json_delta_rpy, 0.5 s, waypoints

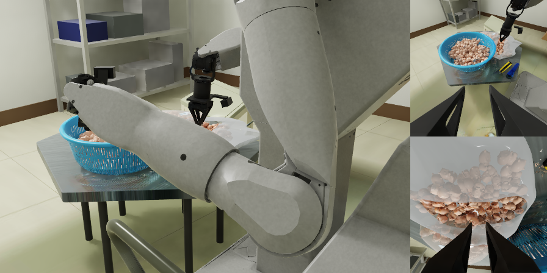R 493 -162 87, 8 3 -100, -34 94 1, 27. L 358 290 240, 55 -65 -53, -76 -65 0, 46. Camera -439 855 571, 62 -69 -36, -75 -66 -1

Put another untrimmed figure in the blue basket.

{"right": {"position": {"x": 1.5, "y": -10.6, "z": -7.1}, "rotation": {"roll": -0.7, "pitch": 0.7, "yaw": -4.1}, "grip": 0.36}, "left": {"grip": 0.53}}
